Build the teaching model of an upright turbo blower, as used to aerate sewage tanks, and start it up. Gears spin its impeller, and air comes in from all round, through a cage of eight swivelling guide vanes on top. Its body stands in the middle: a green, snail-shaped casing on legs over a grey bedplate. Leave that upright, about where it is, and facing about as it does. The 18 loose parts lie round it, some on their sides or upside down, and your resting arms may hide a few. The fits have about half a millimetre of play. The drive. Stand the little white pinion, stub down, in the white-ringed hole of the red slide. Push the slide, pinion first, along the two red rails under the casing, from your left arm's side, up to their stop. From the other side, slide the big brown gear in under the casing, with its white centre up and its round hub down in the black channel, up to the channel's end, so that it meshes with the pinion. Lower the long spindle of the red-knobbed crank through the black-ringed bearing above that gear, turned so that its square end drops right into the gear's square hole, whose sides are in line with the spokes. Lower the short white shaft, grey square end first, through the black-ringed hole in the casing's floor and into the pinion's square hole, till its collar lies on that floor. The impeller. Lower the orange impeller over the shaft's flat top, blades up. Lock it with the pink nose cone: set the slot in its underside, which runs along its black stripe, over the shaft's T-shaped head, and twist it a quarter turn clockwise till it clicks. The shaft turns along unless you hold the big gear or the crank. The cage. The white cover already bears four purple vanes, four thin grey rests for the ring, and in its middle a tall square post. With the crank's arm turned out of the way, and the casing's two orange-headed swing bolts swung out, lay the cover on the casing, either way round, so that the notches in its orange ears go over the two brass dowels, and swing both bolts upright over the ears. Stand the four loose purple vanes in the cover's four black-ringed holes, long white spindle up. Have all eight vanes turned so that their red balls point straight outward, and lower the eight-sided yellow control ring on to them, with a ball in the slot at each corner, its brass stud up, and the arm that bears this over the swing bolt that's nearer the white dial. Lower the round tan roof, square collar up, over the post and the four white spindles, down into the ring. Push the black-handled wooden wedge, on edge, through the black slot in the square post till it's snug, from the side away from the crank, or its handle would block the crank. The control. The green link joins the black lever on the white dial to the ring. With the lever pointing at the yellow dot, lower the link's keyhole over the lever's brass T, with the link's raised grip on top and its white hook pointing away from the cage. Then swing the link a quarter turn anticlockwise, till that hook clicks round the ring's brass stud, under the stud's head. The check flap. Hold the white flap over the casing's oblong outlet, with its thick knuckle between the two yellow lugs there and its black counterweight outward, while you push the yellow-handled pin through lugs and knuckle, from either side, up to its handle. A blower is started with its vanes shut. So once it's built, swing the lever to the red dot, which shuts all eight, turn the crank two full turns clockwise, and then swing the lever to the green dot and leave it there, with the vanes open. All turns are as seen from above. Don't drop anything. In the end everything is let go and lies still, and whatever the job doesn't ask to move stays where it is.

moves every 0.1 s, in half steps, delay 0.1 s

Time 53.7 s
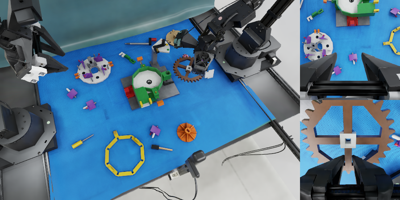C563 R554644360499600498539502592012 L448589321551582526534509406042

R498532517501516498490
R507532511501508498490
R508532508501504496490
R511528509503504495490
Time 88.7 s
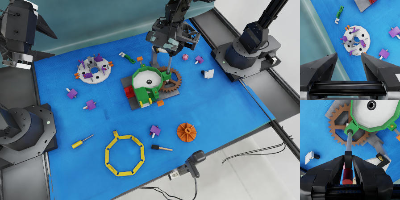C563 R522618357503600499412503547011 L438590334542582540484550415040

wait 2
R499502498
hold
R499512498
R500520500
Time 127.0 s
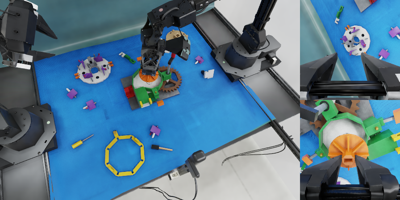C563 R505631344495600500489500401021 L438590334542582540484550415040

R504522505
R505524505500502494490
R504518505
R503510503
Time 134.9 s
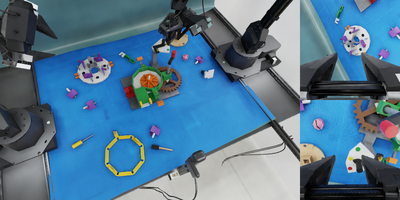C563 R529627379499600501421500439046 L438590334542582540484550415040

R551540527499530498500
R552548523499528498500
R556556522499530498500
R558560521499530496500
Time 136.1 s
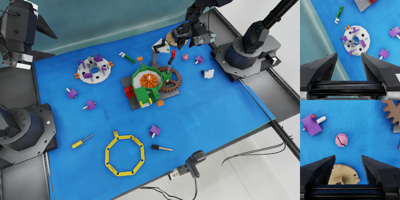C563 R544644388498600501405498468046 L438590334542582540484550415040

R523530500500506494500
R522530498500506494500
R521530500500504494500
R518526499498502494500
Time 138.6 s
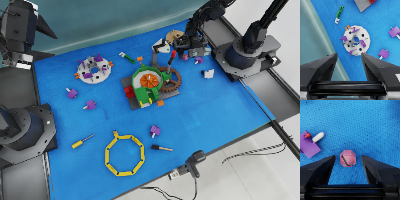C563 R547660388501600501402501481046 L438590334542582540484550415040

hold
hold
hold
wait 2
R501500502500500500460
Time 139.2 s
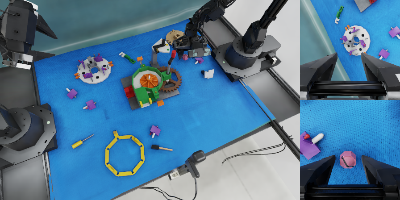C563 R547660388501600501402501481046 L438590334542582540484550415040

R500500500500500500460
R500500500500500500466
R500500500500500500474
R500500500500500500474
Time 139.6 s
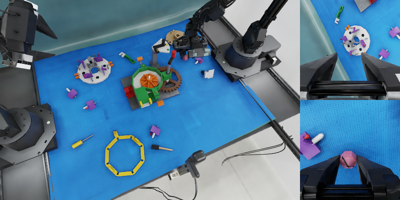C563 R547660388501600501402501481026 L438590334542582540484550415040

R500500500500500500474
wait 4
R500488500
R500476500
R496464501
R492458502
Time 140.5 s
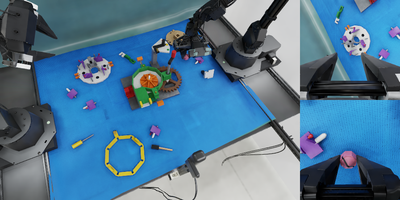C563 R548659388502600500402502481026 L438590334542582540484550415040

R488468503
R486480504
R486488504
R486488504
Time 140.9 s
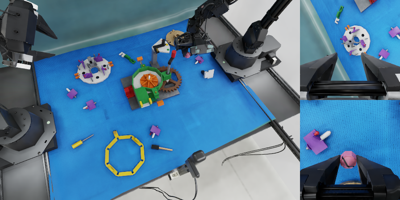C563 R549656388503600500402503481026 L438590334542582540484550415040

R486488504
R486490504
R488492503
R492496502
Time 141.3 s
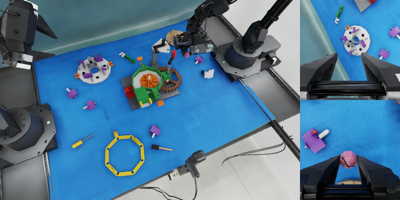C563 R548655388501600500402501481026 L438590334542582540484550415040

R494496502
hold
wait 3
R492462500
R482422503
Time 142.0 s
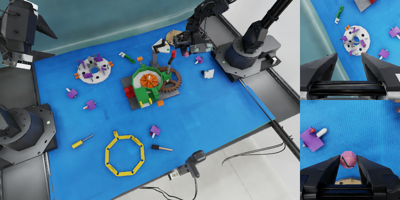C563 R547654388501600501402501481026 L438590334542582540484550415040

R475388501500504500490
R476376496502508499490
R467376484502518499490
R456380475500526500490
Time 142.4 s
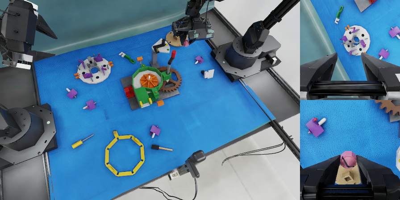C563 R542635389501600501401501487026 L438590334542582540484550415040

R441400460500534500490
R433416454500538500490
R430442449500538500490
R431458446500536500490
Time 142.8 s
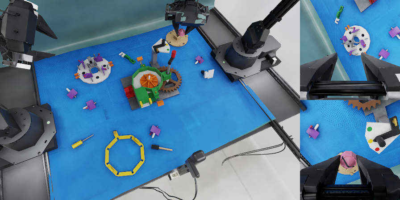C563 R533618384500600501401500511026 L438590334542582540484550415040

R451474457500524500490
R452482455500524500490
R445484451500530500490
R454488454500524500490
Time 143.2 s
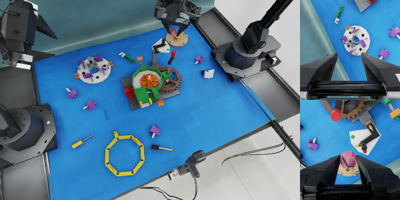C563 R523613377501600501405500531026 L438590334542582540484550415040

R455490448499524502490
R449492443499530502490
R457496450499524502490
R457500443498524501490
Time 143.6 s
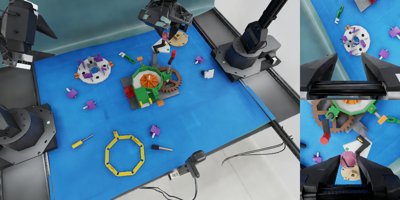C563 R515612370500600500413500549026 L438590334542582540484550415040

R453504436499530502490
R461504442499524502490
R462512438499522502490
R461520434499528502490
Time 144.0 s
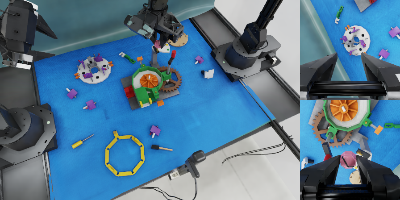C563 R509613362500600500423500563026 L438590334542582540484550415040

R464520437499526502490
R472536443499518502490
R476552451499516502490
R477562453499516502490
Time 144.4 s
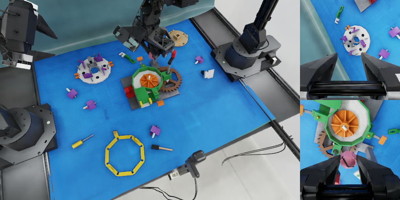C563 R504619354501600500434501575026 L438590334542582540484550415040

R487560466499508502490
R496556478
R504548491
R506540492
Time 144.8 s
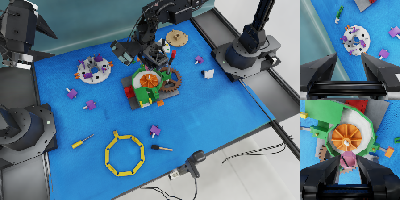C563 R501628350500600499439500579026 L438590334542582540484550415040

R506532492
R506528492
R508526492
R506520490
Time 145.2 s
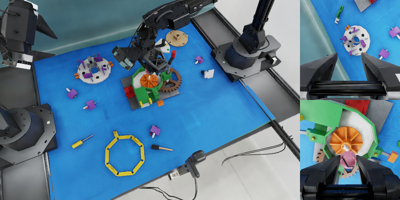C563 R501634350499600499439500579026 L438590334542582540484550415040

R506520492
R506520492
R506520492
R506516492
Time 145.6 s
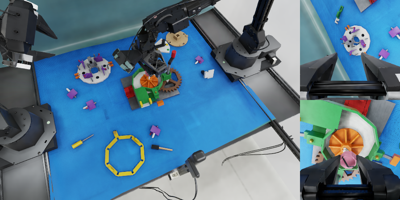C563 R501637350499600499439500579026 L438590334542582540484550415040

R506510492
R506504492
R506504492
R506504492
R506502492
R504502493
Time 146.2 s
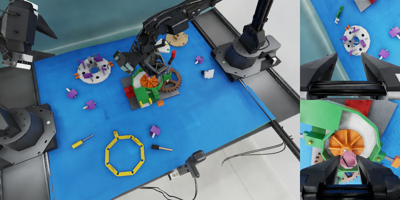C563 R501638349500600499439500579026 L438590334542582540484550415040

R503500495
hold
hold
hold
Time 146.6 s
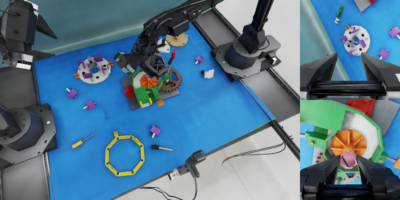C563 R502639348500600499438500578026 L438590334542582540484550415040

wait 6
R498502501501502502490
R498504501
R498510501
R498514499
R500516500
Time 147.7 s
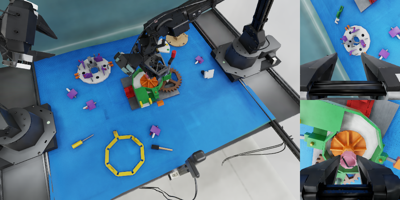C563 R501639348499600499439500579026 L438590334542582540484550415040

R500514500
R502514499
R502514501
R502512501
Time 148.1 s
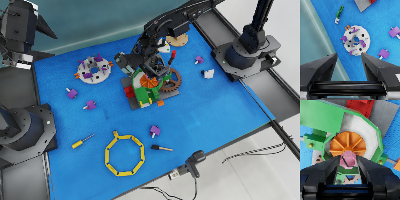C563 R501640348498600499439500579026 L438590334542582540484550415040

R502510499
R502508499
R502508499
R502508499
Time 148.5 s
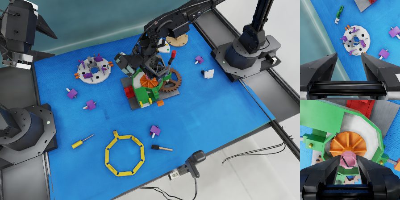C563 R501640348498600499439500579026 L438590334542582540484550415040

R502506499
R500504500
hold
hold
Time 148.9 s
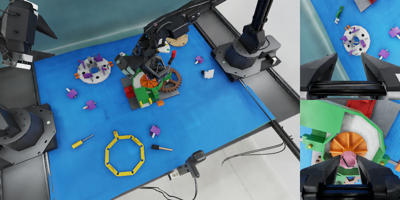C563 R502641348499600500439500579026 L438590334542582540484550415040

hold
R500506500
R500510500
R500508500
R500504500
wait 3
R500500500
R501500502500500500526
R500500500500500500526
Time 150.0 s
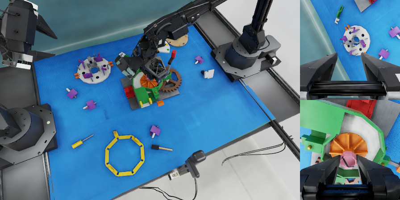C563 R502642348499600500439500579028 L438590334542582540484550415040

R500500500500500500522
R500500500500500500505
hold
hold
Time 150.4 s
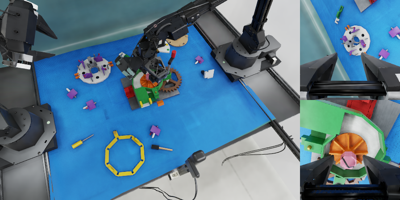C563 R502643348499600500439500579051 L438590334542582540484550415040

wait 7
R500474500 L506486500493488496500
R500450500 L513474503485478492500
R503428497501486502500 L522472506480470489500
R504410493502472506500 L527474509478468489500
R510420491503462510500 L530482510476468490500
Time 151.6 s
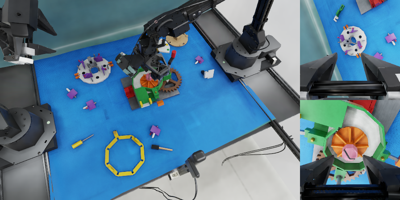C563 R503638349502600501435500576051 L440587335540583538500542409040

R516438491505456509500 L530484510476466490500
R521456492505454509500 L532488512478466489500
R526472497505454505500 L534488509478466489500
R527480499505454505500 L534490511478466489500
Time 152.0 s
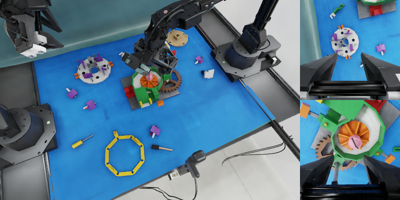C563 R506629347498600504417496556051 L445585337537586534523527406040

R527482499507454504500 L532492510478466489500
R527486499507454504500 L534492509480464489500
R527490499507454504500 L534492509481464491500
R525492499507454504494 L536494509481466491500
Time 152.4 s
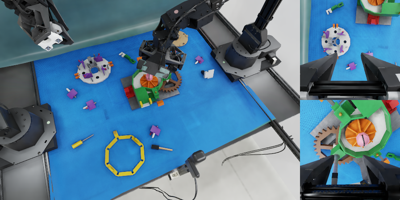C563 R511628346495600507405493530051 L450585339535589530546512412040

R525496501507454504494 L534494511481464493500
R525498501507454504491 L534496509481464493500
R526500503507454502494 L536496509483464492500
R526502503509454502493 L536498509483464492500
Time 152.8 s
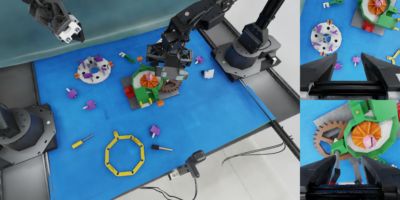C563 R516628345491599510400491502042 L456586342532591526566498425040

R526504503509454502495 L536498509483464492500
R526508503509454502493 L536500509484464494500
R524510504509454502495 L536502509484462494500
R524512506509456502493 L536504504484462494500
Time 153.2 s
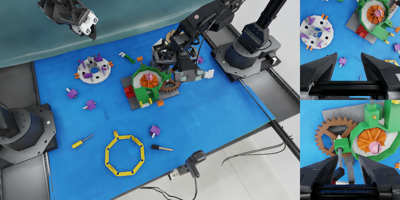C563 R521629345487598512404491473034 L462587344529593522582488445040

R524514506509454502495 L537504506486462494500
R524516506510454499493 L537504506486464495500
R524518506510454499495 L536506504486464495500
R525522508510454499500 L536506504486462495500
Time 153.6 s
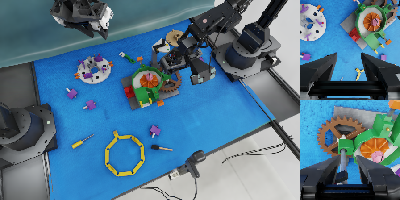C563 R525632345483598513416493447027 L469590346526595519593481469040

R525526508510454499500 L536508504486462495500
R523532508512456499500 L536508504487462497500
R523534508512454499500 L536508503489462497500
R520552513512456499500 L535510501489462497505
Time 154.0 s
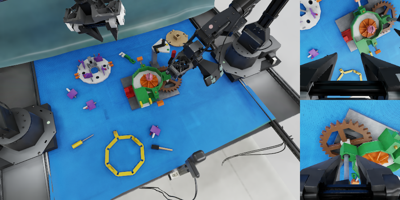C563 R530637346480597514434497425025 L475594347523596515597478497040

R519570516510458497500 L536512503489462499505
R512554513506472498500 L534512501489462499500
R507532509503488497500 L535512501489462499500
R504516507503496497500 L535514501489460499500
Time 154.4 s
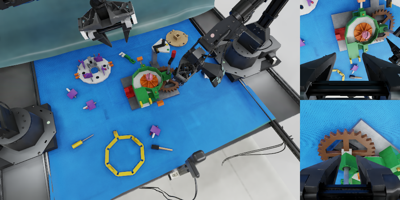C563 R533645347476596513451499413025 L481599349519597512595479524044

R504512507 L533516499491460498500
R504512507 L533516499492462500500
R504512507 L533516499492462500500
R504508505 L532518497492460500500
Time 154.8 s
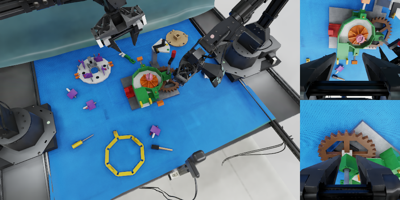C563 R533645347476596513452500412025 L487604350515598509585482550044

R502506506 L534518497494460500500
R501502504 L532520495494460502500
L532522495494460502500
L532524495495460504500
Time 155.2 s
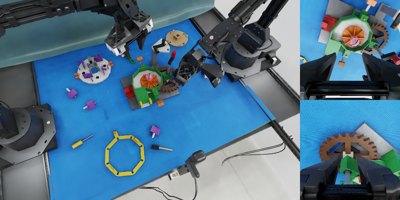C563 R534646347477596514453501412025 L493611350511599506568488572044

L531524493495460504500
L529526492495462504500
L529526494497460503500
L527528493497460503500
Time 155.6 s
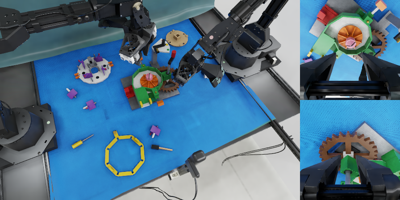C563 R533646347477596514452501412025 L498620350506600503546494588044

L526526491499466502500
L521512492500476500500
L515506494500482500500
L511504495502486499500
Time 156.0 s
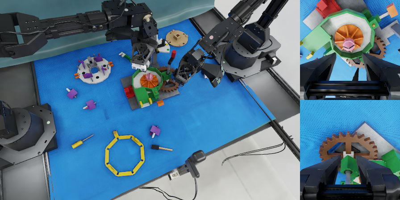C563 R533646348477596514452501412025 L502627349503600501527498596044

L509502495502488499500
L509498495501492498500
L507494494501494498500
L507494494501494498500
